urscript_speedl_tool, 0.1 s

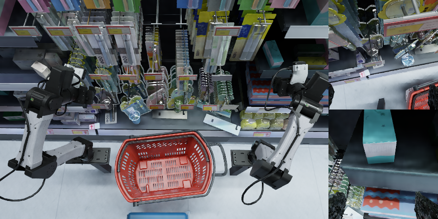R 455 868 503, -8 54 84, 100 3 8, 72. L -341 854 450, 12 81 57, 97 2 -23, 94. Camera 1607, -2 92 39, 100 2 0

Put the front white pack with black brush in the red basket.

speedl(in_tool([-0.012, 0.007, 0.030, 0.06, 0.16, -0.01]), a=5) # right
rq_move(63) # right
speedl(in_tool([0.124, 0.140, -0.037, -0.17, 0.89, 0.07]), a=5) # left
rq_move(0) # left
